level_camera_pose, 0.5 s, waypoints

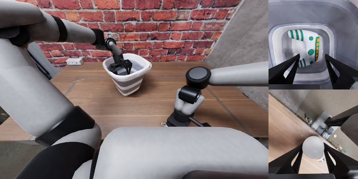R 210 400 129, 18 97 -19, -76 1 -65, 59. L -68 319 420, 18 95 -24, -81 1 -58, 78. Base. Camera 432, 1 73 69, 100 -1 0
R553600282518597481424501435059 L483580355518595476419501442078 B500500500

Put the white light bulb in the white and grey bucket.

R552600282518597481424501434053 L483576354518595474419499442079
